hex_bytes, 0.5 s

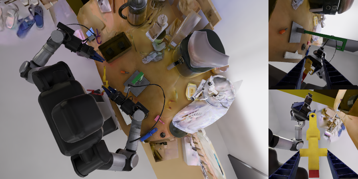R -177 1145 92, -70 2 71, 21 96 19, 66. L -190 1102 251, 85 34 -39, 37 -93 -1, 48. Camera 1347, 1 100 6, 100 -1 0

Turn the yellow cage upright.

92172671F99694CB77C346DC89F93073D8028D5866
